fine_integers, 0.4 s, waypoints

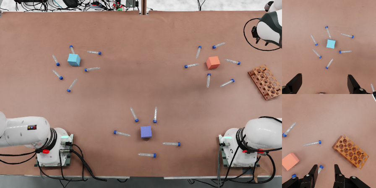R 457 -591 326, 7 -31 -95, -49 -84 24, 36. L 537 498 500, -6 1 -100, 8 -100 -2, 89. Camera -91 18 1045, 35 1 -94, 0 -100 -1
45698,-59144,32603,27535,-6999,2051,3635,53691,49817,49987,-31230,-1209,956,8886

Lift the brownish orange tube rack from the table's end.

41694,-63457,17941,23908,-10692,5753,3613,53690,49816,49987,-31230,-1209,956,8885
